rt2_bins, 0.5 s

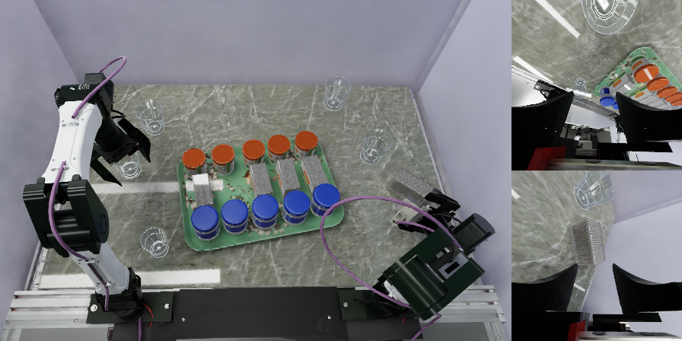R 254 -459 76, 95 12 -30, 32 -45 83, 72. L 299 311 175, 6 0 -100, 72 -69 5, 86. Camera -180 23 962, 51 -2 -86, -2 -100 2

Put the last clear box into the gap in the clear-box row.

0 128 125 135 140 131 111 44 129 139 128 128 127 138 0
